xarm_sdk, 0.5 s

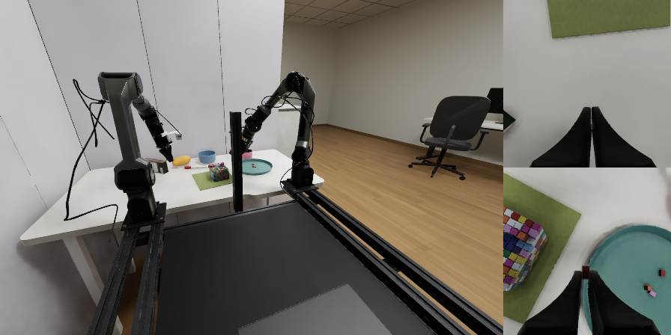R 293 -113 107, 52 18 -83, 51 -85 13, 6. L 312 215 127, -3 -25 -97, -100 -4 4, 0. Camera -613 165 442, 85 -34 -39, -37 -93 0
right.set_servo_cartesian([292.8, -113.2, 107.4, 171.1, -32.3, 35.9])
right.set_gripper_position(52)
left.set_servo_cartesian([312.3, 215.0, 127.3, 177.7, -14.2, -87.0])
left.set_gripper_position(0)

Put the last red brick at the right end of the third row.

right.set_servo_cartesian([282.8, -65.4, 107.0, 152.9, -33.1, 52.0])
right.set_gripper_position(23)
left.set_servo_cartesian([315.0, 219.0, 134.6, 178.7, -14.8, -86.5])
